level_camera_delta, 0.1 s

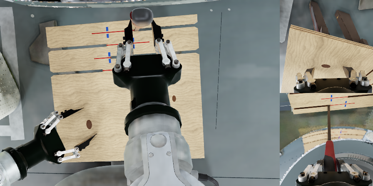R -62 521 37, -16 68 71, -99 -15 -7, 29. L -214 732 -174, 58 76 29, -43 -1 90, 66. Camera 954, -12 98 -14, 99 12 0

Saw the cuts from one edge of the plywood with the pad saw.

R494515499501500501471 L490515492497499503499
